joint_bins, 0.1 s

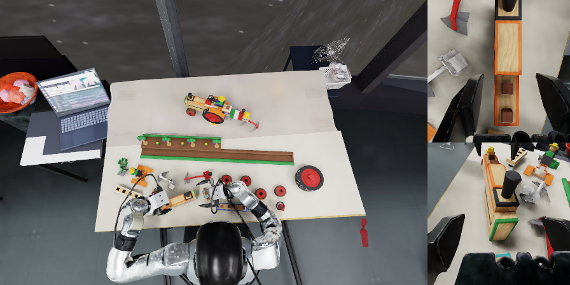R joints -31 -23 33 -15 8 19 58, 216 78 90, -6 94 -34, 97 14 20, 83. L joints 21 75 32 -32 -27 34 -75, 185 210 98, 18 -52 -83, -95 -32 -1, 53. Camera 77 4 1031, 37 1 -93, -3 -100 -2

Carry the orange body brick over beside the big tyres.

128 128 128 128 128 128 128 255 122 128 114 127 129 128 138 165
